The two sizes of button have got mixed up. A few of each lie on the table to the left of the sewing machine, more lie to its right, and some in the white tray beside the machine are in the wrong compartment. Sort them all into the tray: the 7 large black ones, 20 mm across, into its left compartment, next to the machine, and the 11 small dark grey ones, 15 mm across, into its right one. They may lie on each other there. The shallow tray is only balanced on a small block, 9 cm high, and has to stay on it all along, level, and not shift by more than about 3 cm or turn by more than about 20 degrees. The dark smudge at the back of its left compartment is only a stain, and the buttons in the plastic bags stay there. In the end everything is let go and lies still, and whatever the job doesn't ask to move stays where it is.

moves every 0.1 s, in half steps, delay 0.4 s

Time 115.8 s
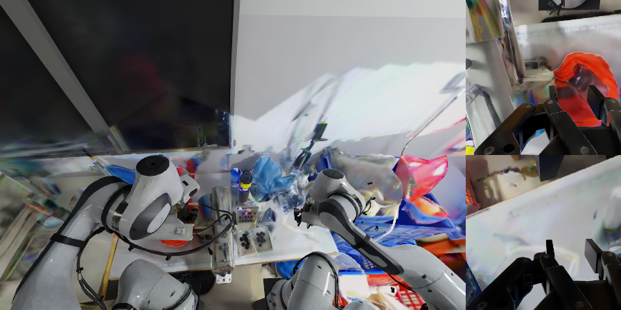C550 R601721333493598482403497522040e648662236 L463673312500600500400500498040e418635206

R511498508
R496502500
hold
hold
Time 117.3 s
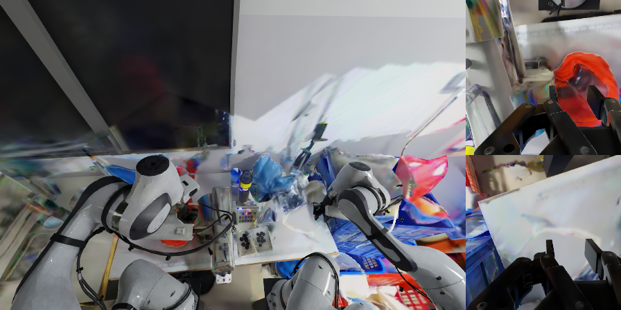C550 R615718337492598482402495518040e647661234 L463673312500600500400500498040e418635206

done
